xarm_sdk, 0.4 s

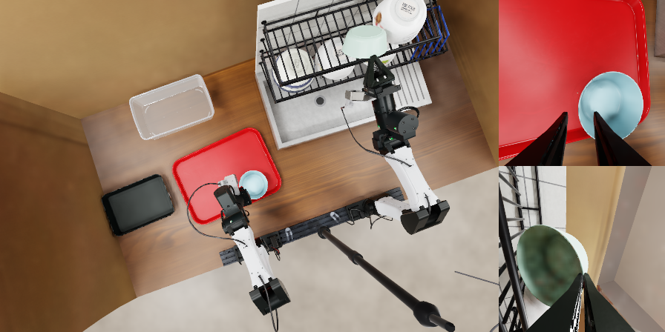R 462 -231 512, 90 8 42, -43 6 90, 4. L 249 245 97, 40 -19 -90, -3 -98 19, 31. Camera 267 185 1306, 5 -1 -100, -34 -94 -1
right.set_servo_cartesian([461.5, -230.7, 511.7, 64.9, 5.0, 92.6])
right.set_gripper_position(34)
left.set_servo_cartesian([248.9, 245.3, 96.8, 167.8, -23.2, 3.2])
left.set_gripper_position(277)

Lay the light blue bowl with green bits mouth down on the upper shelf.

right.set_servo_cartesian([460.7, -226.4, 472.6, 69.3, 4.6, 93.0])
right.set_gripper_position(9)
left.set_servo_cartesian([248.9, 245.3, 96.9, 167.8, -23.3, 3.2])
left.set_gripper_position(285)
